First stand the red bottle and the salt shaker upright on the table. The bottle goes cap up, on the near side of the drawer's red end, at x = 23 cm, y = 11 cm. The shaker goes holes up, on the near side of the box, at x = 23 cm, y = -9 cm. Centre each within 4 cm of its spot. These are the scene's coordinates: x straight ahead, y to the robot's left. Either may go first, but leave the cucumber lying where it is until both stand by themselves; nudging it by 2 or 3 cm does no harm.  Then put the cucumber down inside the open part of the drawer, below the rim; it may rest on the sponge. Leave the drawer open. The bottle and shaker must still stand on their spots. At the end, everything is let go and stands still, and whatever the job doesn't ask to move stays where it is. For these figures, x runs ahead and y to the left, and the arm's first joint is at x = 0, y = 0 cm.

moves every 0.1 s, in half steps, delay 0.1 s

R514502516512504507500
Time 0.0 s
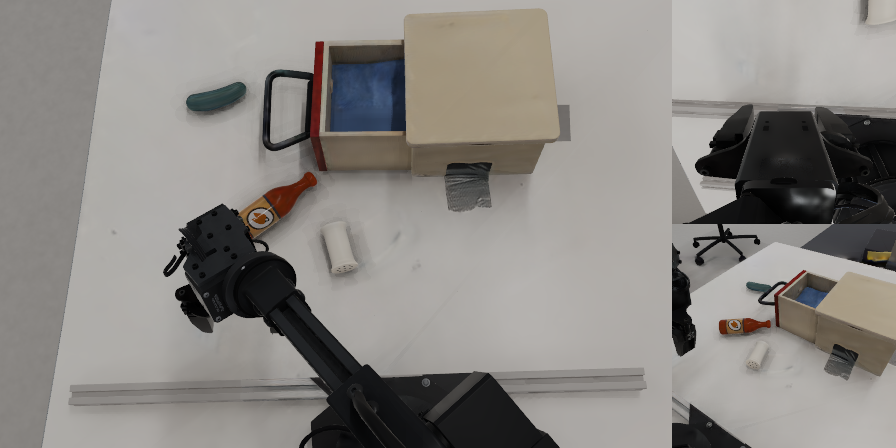C571 R462660281490598482401490501056

R523502531525510516500
R532504539533512516500
R536502544535514515500
R539504543536512513500
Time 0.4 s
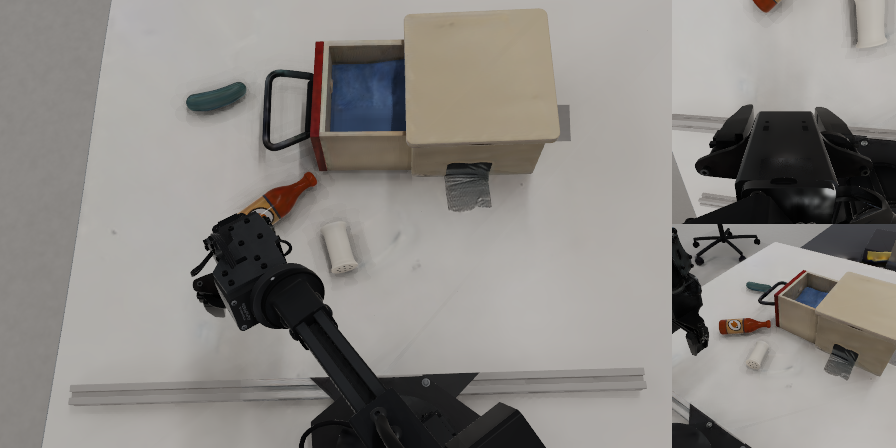C571 R465662285481598496402481501056

R539506543539510510500
R537506539536508506500
R534506536536504503500
R533506535536502499500
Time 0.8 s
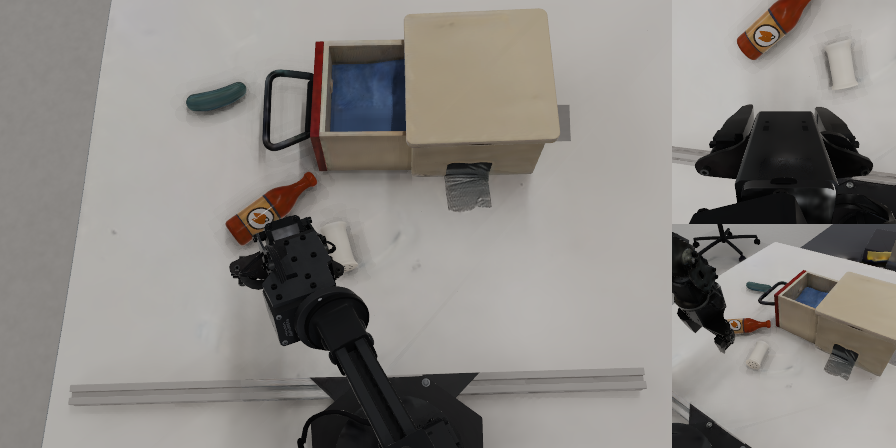C571 R472664293475595521403475498056

R532508532533502497500
R530508528532498494500
R529508525530496493500
R526510523527494491500
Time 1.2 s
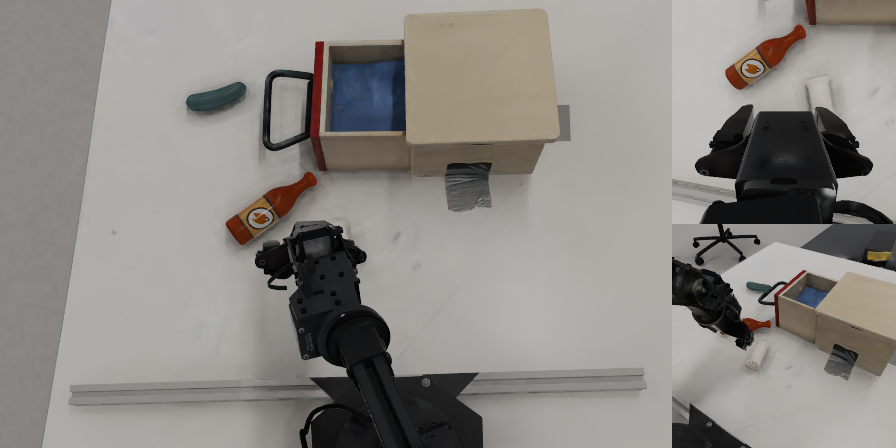C571 R477666299476588541403479490056

R522510521524496491500
R516508512515500495500
R514508508510500495500
R513508510513498494500
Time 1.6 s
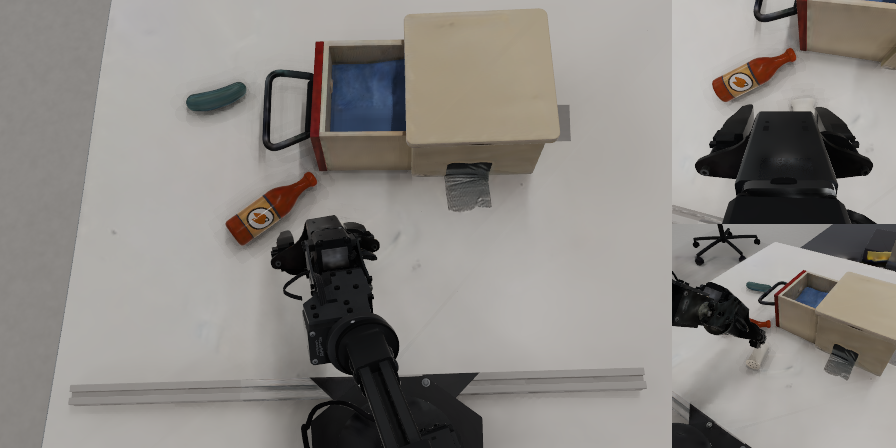C571 R480667303478582553403487480056

R513510510513498491500
R510508506508500495500
R508508505508498495500
R510510506513494491500
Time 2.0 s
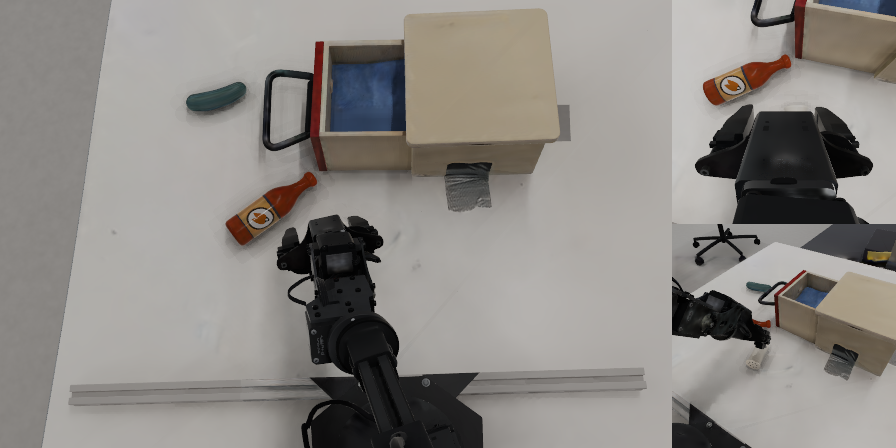C571 R481669304480579558403493477056

R511512505512492489500
R508510503506496494500
R504504500
R506500501
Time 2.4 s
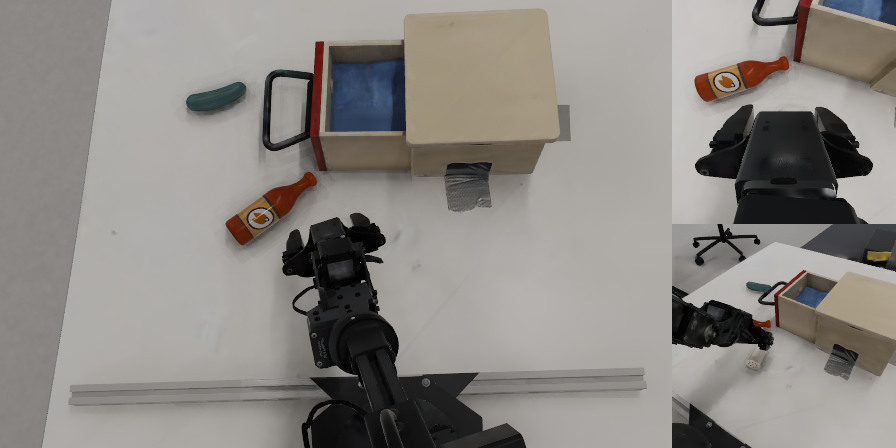C571 R482671305481576562404500471056

R506498501
R506500501
R504500500
hold
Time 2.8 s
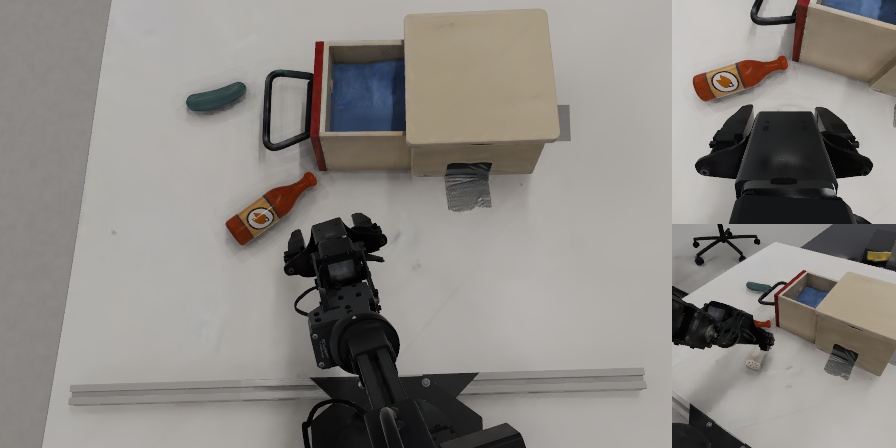C571 R482671305481576562404500471056

hold
R500514500
R500528500
R499536497
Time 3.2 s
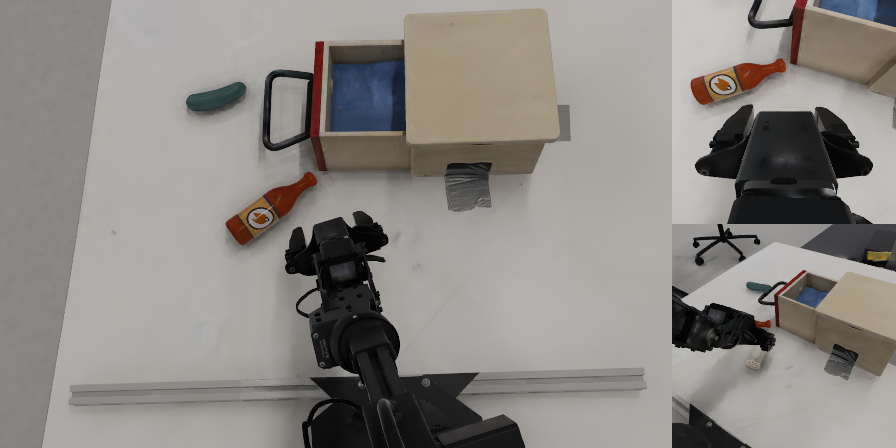C571 R482672306481575564404500472056

R500532496
R500520496
R499516497
R500516500
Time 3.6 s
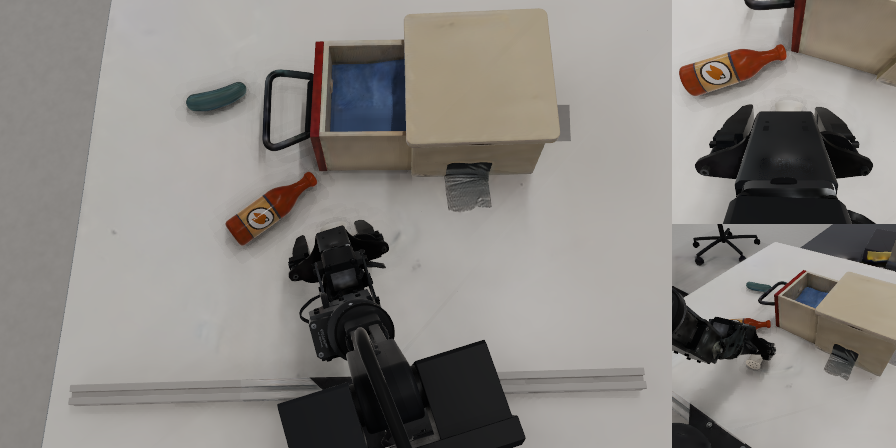C571 R482677305482575563404500472056

R501518498
R499518497
R501518498
R501514498
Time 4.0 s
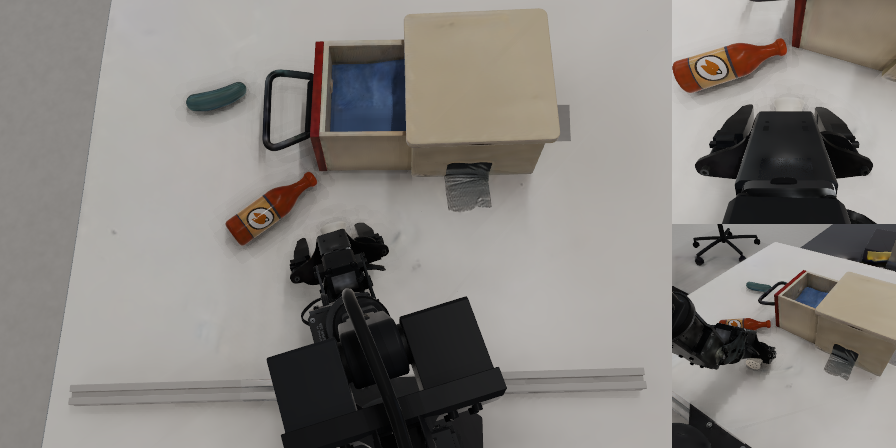C571 R482680305482575563404500472056

R499508497498500499460
R498502499498500499460
R500500500500502500460
R500500500500500500476
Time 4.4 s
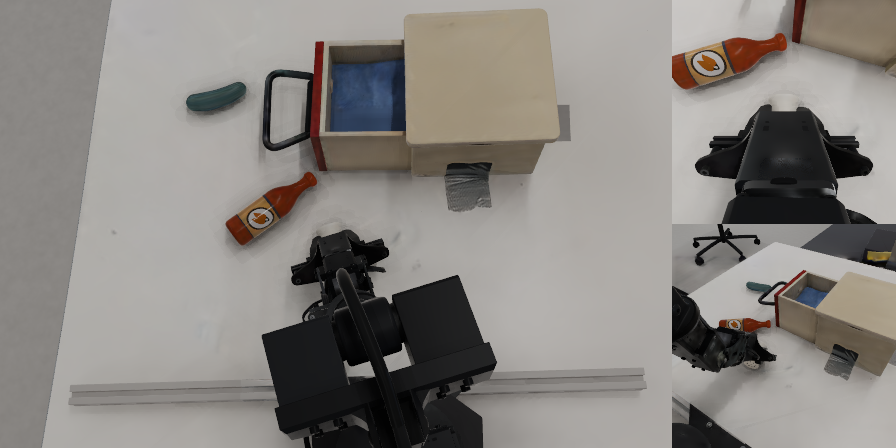C571 R483681305482576563404500472024

R500502500500500500477
R498502499500500500477
hold
hold
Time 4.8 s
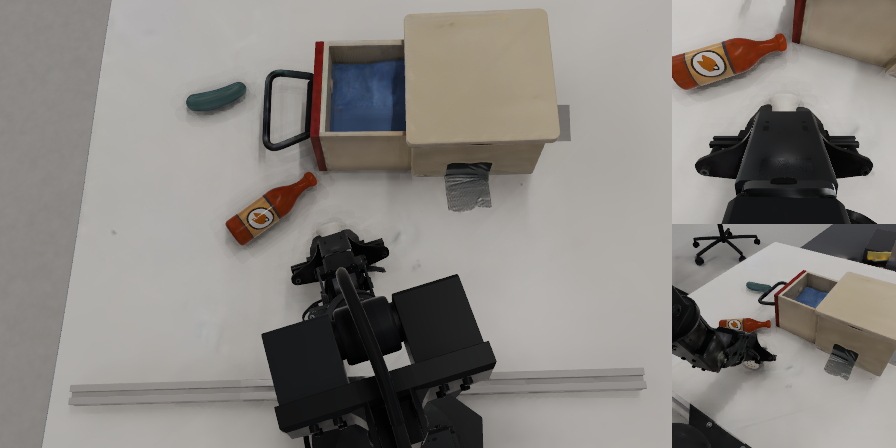C571 R482681305482576563404500472024

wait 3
R500476500
R500454500
R526448504503496488490
R550450510508492476490
R566464511502494471490
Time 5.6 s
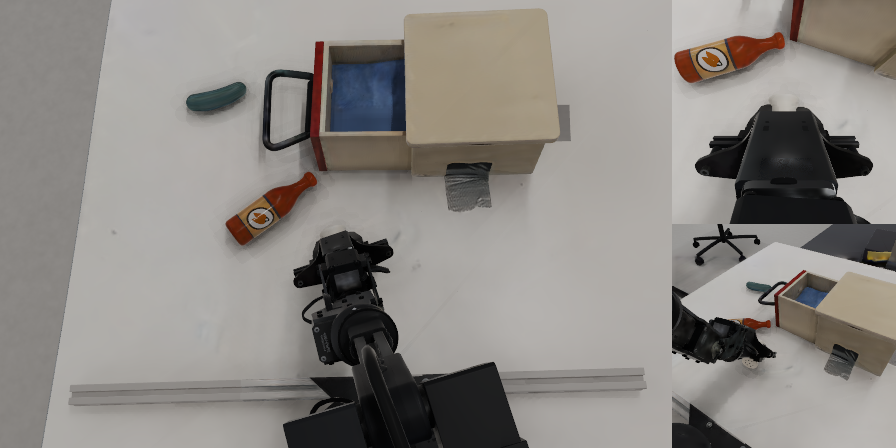C571 R485676303485579559405504470024

R568474512497492467490
R563484509492490467490
R557488507490488468490
R551492506485486467490
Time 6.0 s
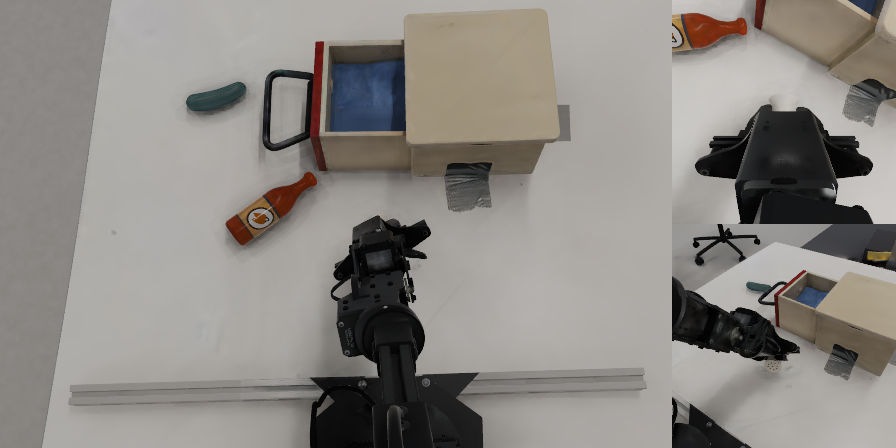C571 R497673304497584554411522461024

R546492505484486469490
R540494504483486471490
R537496504483484471490
R534498502482484472490
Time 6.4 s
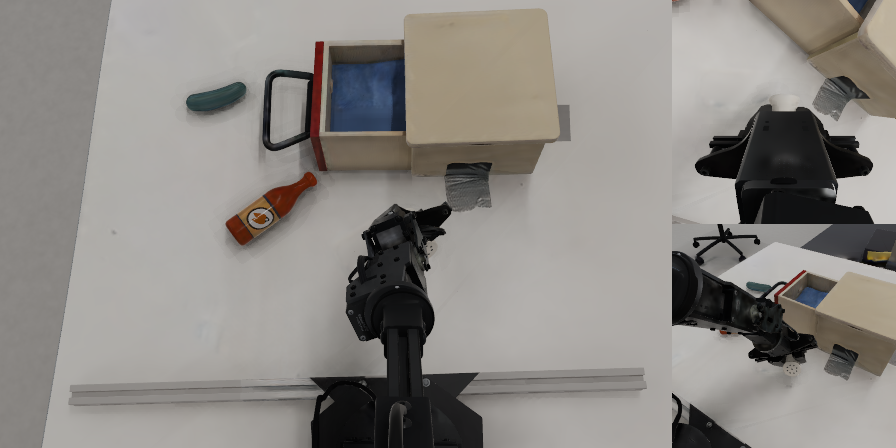C571 R505672305510589545422535447024

R532502501480484471490
R531500503479482470490
R529500502478482472490
R525500501479480473490
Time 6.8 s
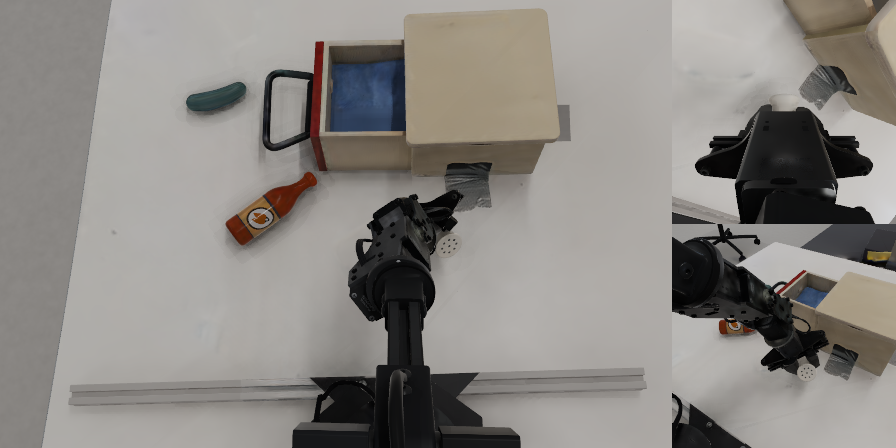C571 R511672305523591533437540434024

R522502502479478473490
R520502503478478475490
R518502504476478474490
R517500503478478472490
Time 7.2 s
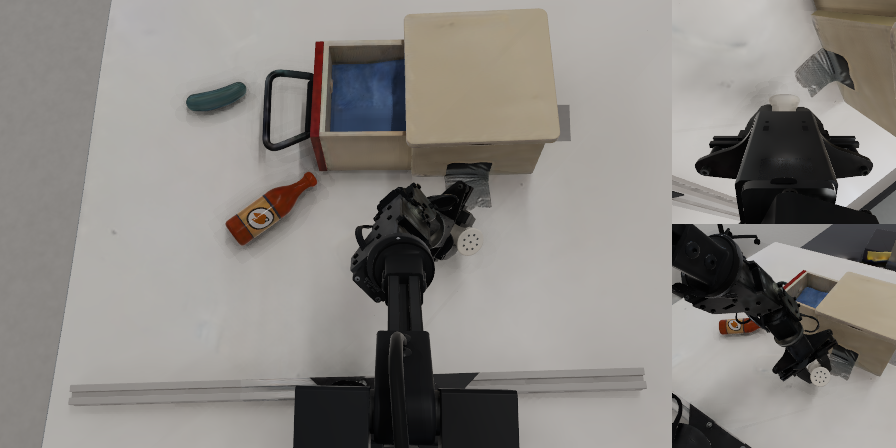C571 R516673304536591523452538421024

R517502503478476472490
R511502505476474474490
R507502507478474475490
R506502506478474475490
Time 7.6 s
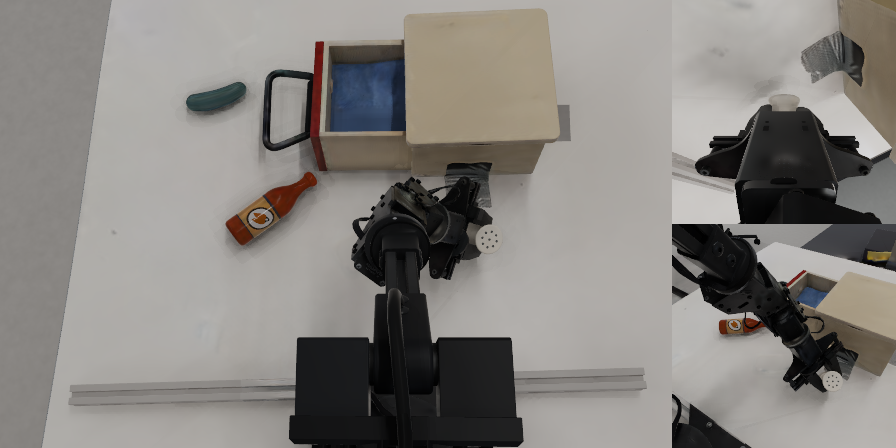C571 R521673303549586513468532411024

R506502506475472475490
R505502508475472475490
R504502509476474474490
R502504508476472474490
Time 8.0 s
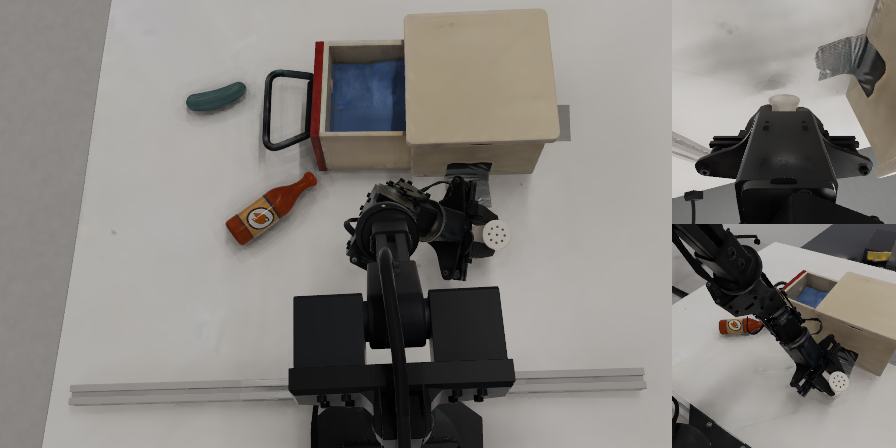C571 R524674303561579506485519403024

R499504509476472474490
R499504509476472474490
R496504510475472475490
R495502508485480486490
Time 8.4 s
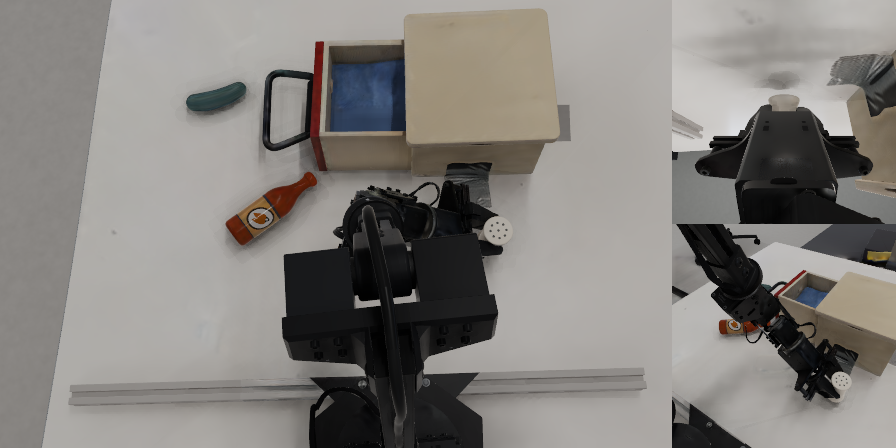C571 R525675303573568503502503400024

R492500509496488495490
R494496510501492498490
R494496510501492498490
R494496510501494498490
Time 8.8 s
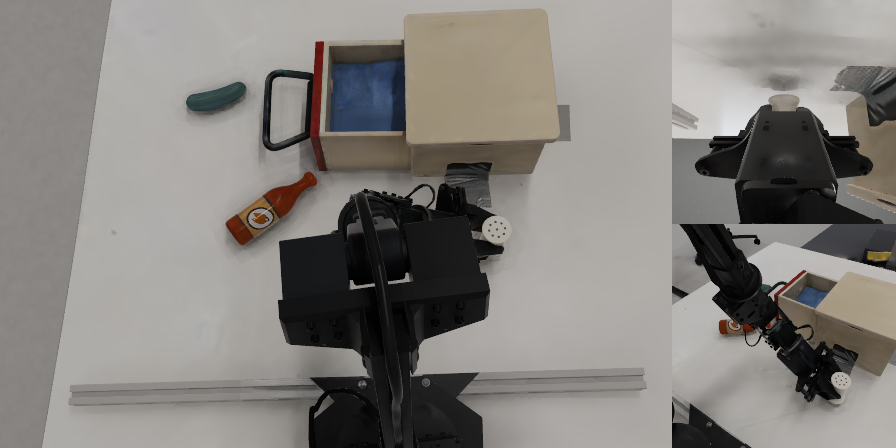C571 R525675303575566503506498400024

R494496510501494498490
R494496506
R498496503
hold
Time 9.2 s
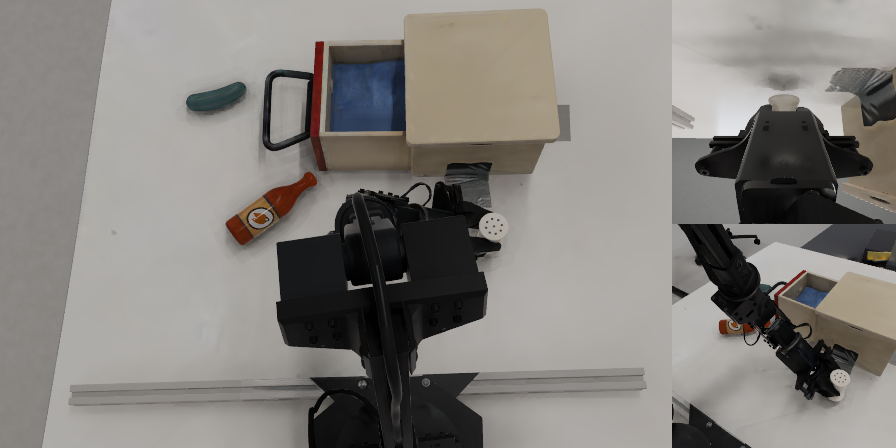C571 R525675304575566505508498400024

hold
hold
R500504500
R500512500
R500516500
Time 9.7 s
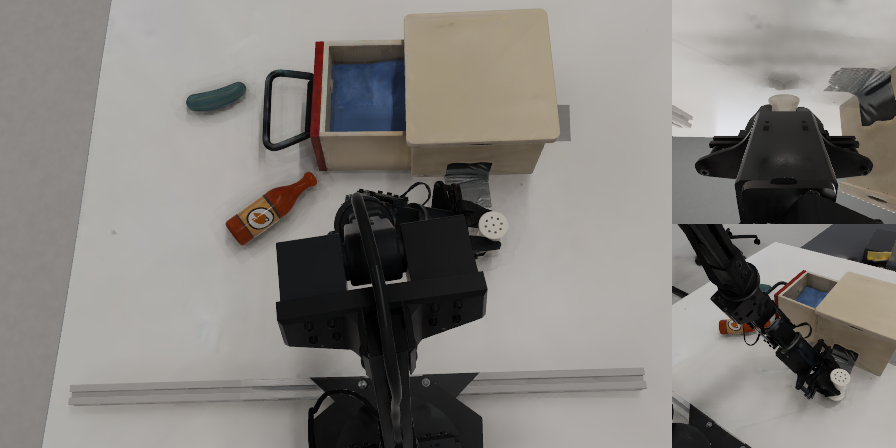C571 R525675305575565506509498400024

R498514499
R498514499
R500516500
R500512500
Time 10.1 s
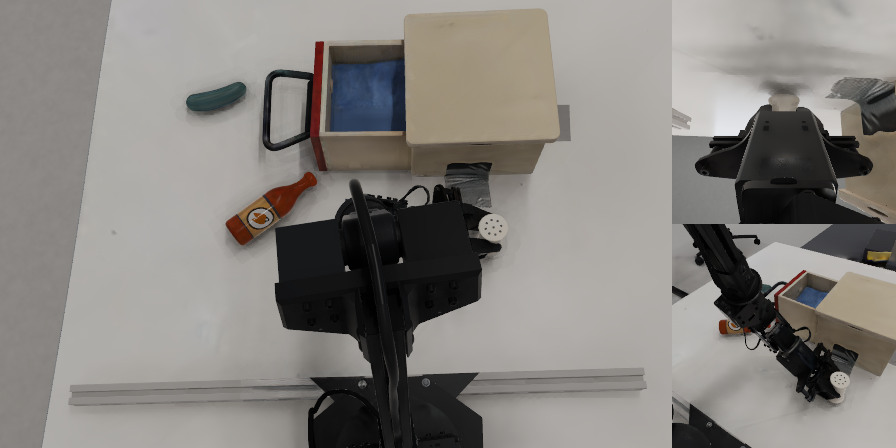C571 R525677304576564505510496401024

R498514499
R498516499
R498512499
R500500500500500500490
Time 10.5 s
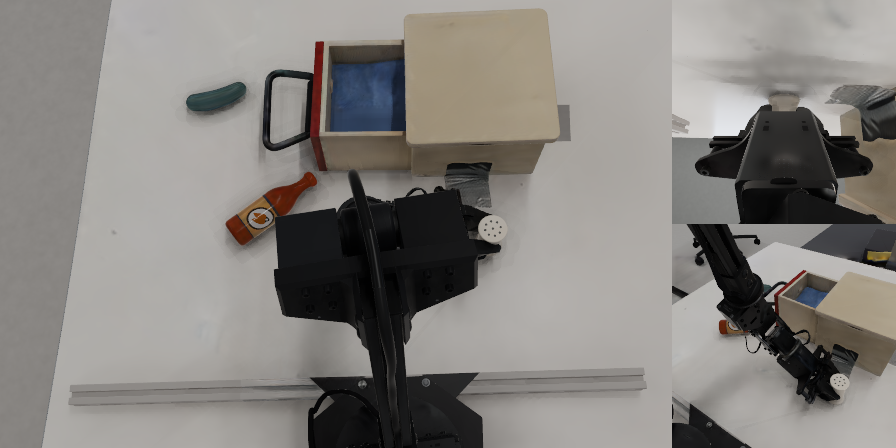C571 R525678305577564506510497401024

hold
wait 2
R498504499502502501519
R498504499500500500519
R500502500500500500516
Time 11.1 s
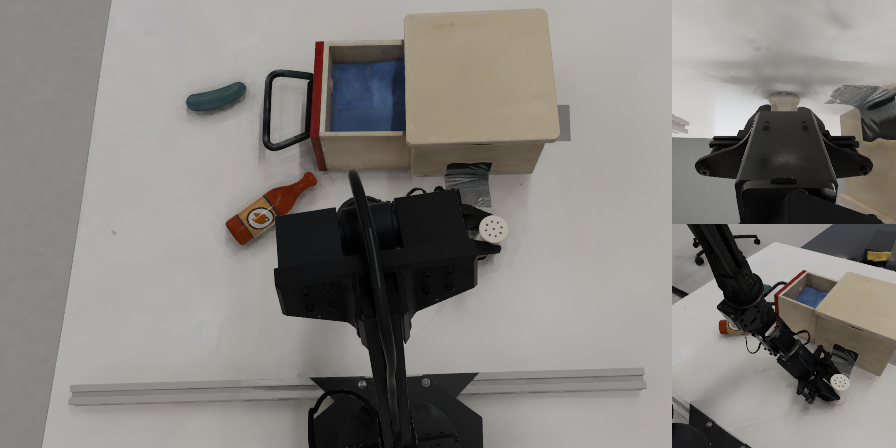C571 R525679305577564506510497401032

hold
hold
hold
hold
R485484498500500500514
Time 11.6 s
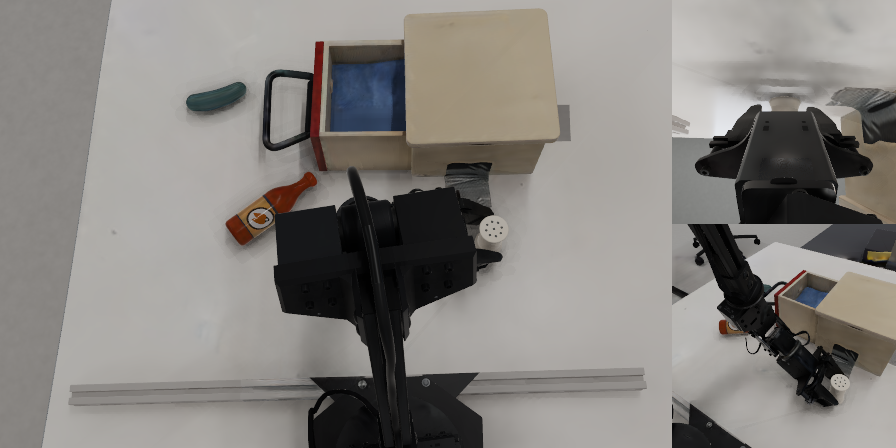C571 R525679305577564506510497401041

R470468495500500500514
R461460495500500500508
R460454496
R447464502498492511500
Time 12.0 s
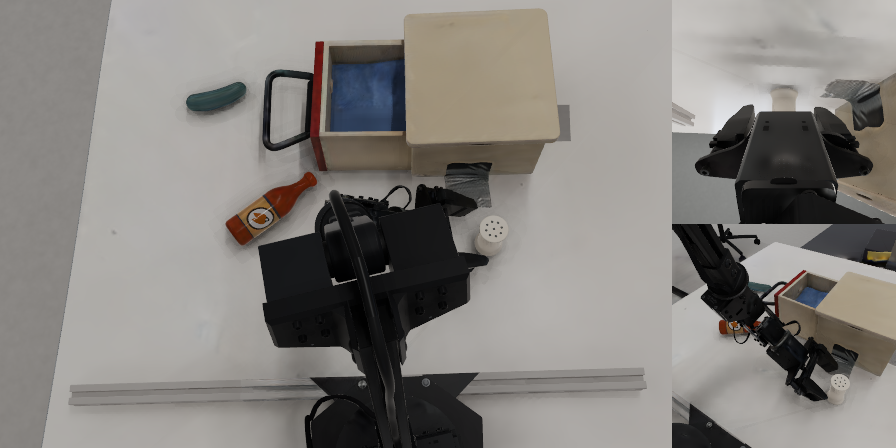C571 R520674304577563506511497401055

R432474507496484518500
R436480507496484518500
R434482508492484521500
R429484508488486523500
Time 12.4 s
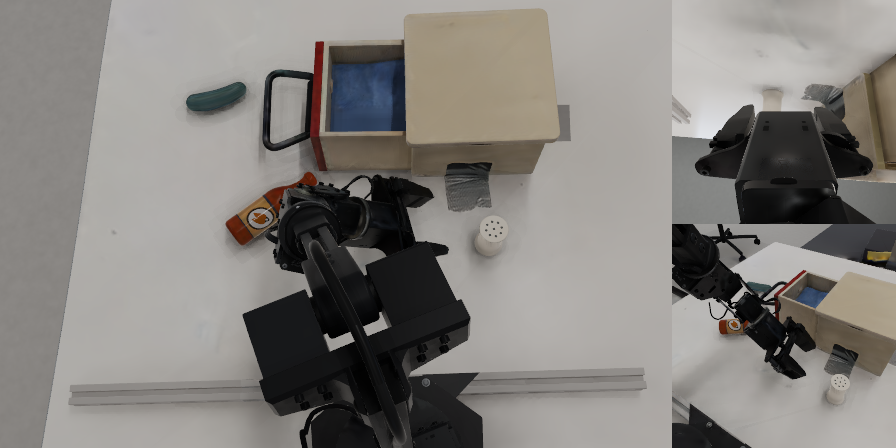C571 R508670306569572511521494402055

R446488507491490518500
R447492505488490519500
R439492504481488526500
R432492507481488531500
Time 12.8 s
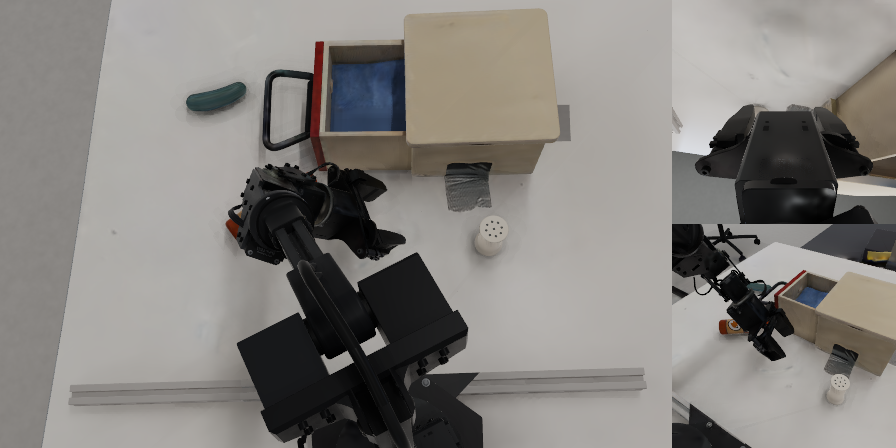C571 R497668308557582509530490405055

R435492506480490532500
R440494505478488531500
R445496506477490533500
R450498504479490534500
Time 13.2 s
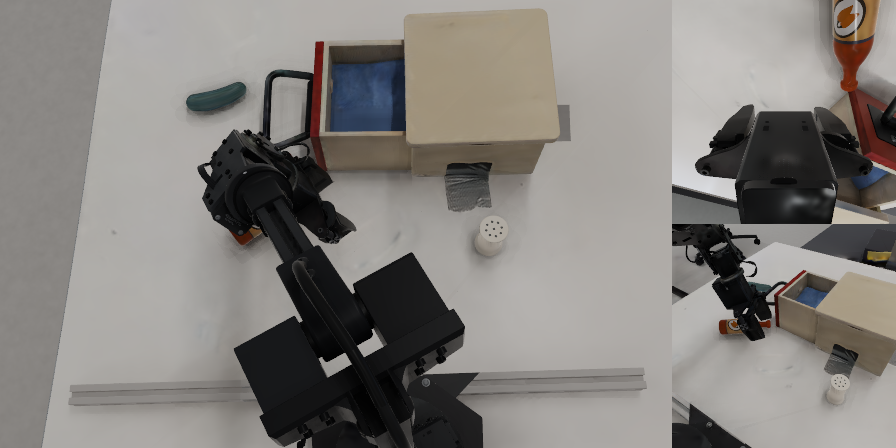C571 R484666311536593503542486410055

R455502505479490534500
R460504503479492534500
R466504505479494534500
R471506505479494537500
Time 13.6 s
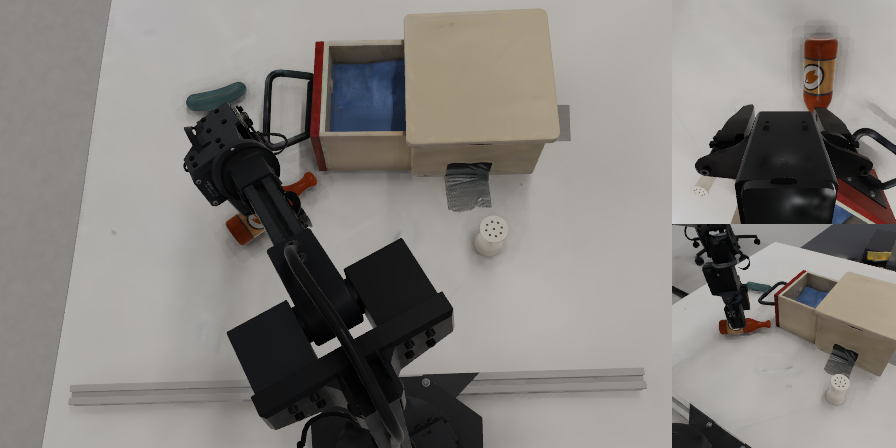C571 R472667311513599493556486419055

R478506505482498533500
R494506506487504520500
R497504508490504520500
R494506506488502523500
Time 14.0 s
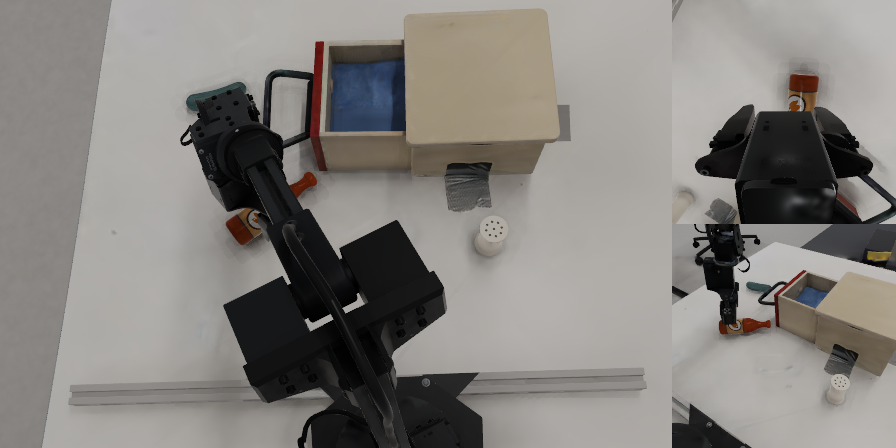C571 R465668311495598483564490424055

R496506507488502523500
R501504506492504516500
R503506507491504518500
R501508506490504524500
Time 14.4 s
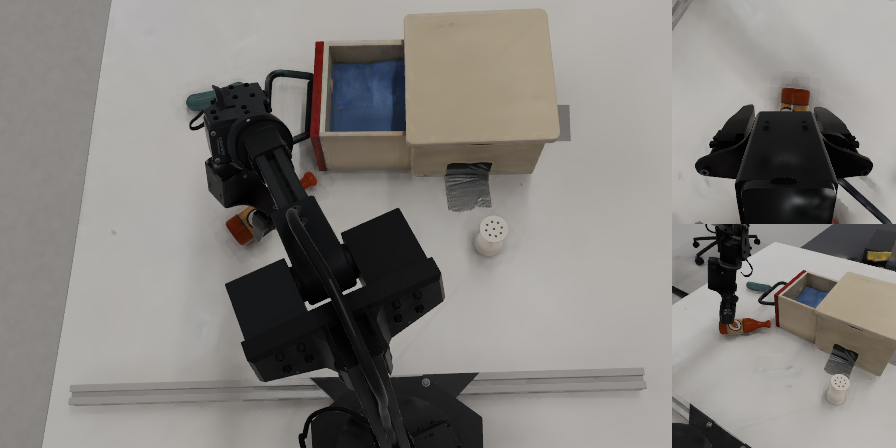C571 R463669311483596477567494426055

R501510506489506526500
R506506506491506518500
R510504504493506507500
R510500506498506503500
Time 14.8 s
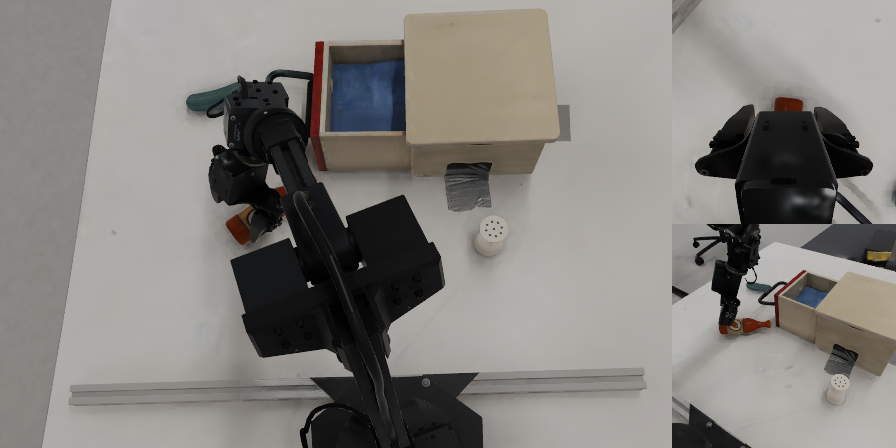C571 R461671312472592472568498427055

R511500505498506503500
R510500504498506503500
R508498505498506503500
R507500504
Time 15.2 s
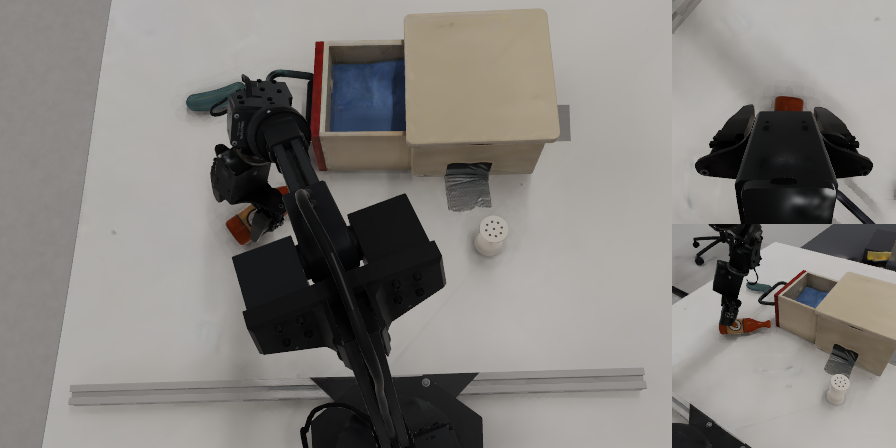C571 R461671312471591472567499426055

R504500500
hold
hold
hold
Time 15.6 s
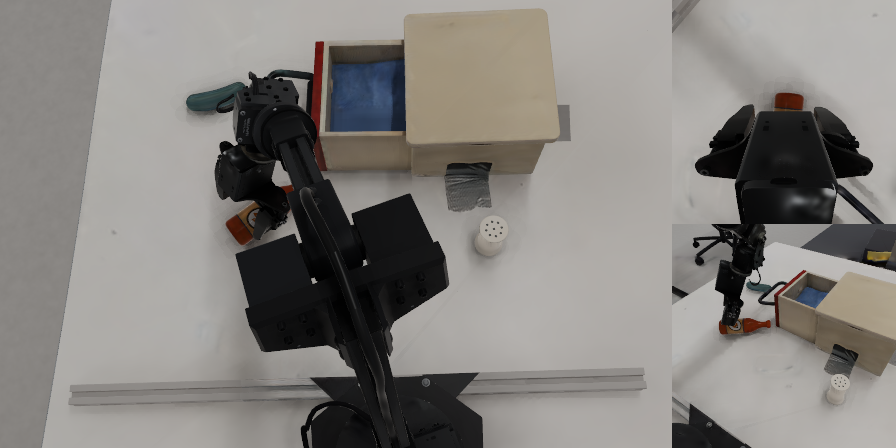C571 R462671312470591472566499425055

hold
R502518501
R503534499
R504538500
R503532499
R502520501
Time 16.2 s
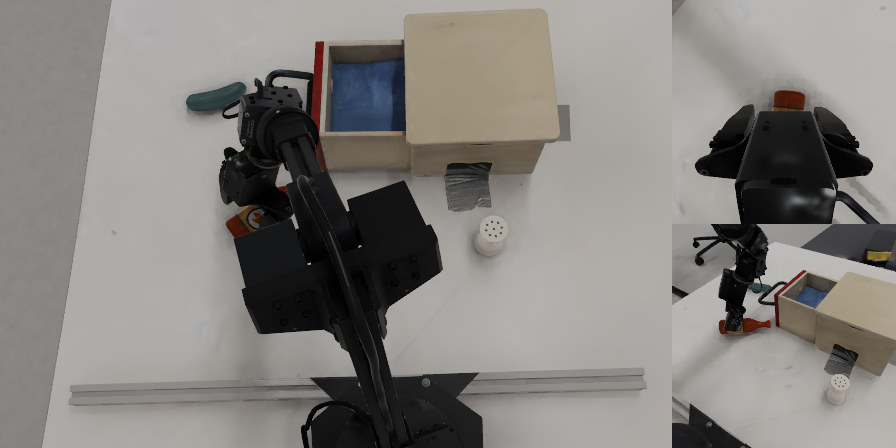C571 R462675313470591471567499426055

R502516501
R500516500
R500518500
R500518500
